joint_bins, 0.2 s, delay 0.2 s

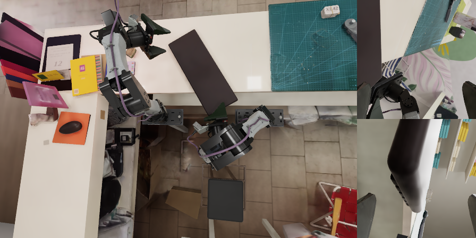R joints 126 132 50 -73 59 64, 37 -61 4, 97 14 -22, 21 8 97, 87. L joints 22 82 65 -58 56 -25, 285 183 196, 44 -71 -54, 39 -39 83, 87. Camera -123 5 856, 13 16 -98, 3 -99 -16

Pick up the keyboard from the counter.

123 126 125 135 132 122 255 128 128 128 128 128 128 254
